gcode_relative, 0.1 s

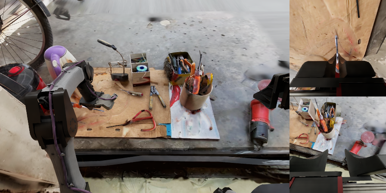R 305 -372 295, 83 24 -51, 26 -97 -3, 59. L 403 288 50, -9 -10 -99, -96 26 6, 6. Camera -8 3 700, 59 3 -80, 1 -100 -2

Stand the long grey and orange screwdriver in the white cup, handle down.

T1 G91 G1 X0.0 Y0.0 Z0.0 A0.0 B0.0 C0.0 S60.1
T2 G91 G1 X0.0 Y0.0 Z0.0 A0.0 B0.0 C-0.2 S0.0
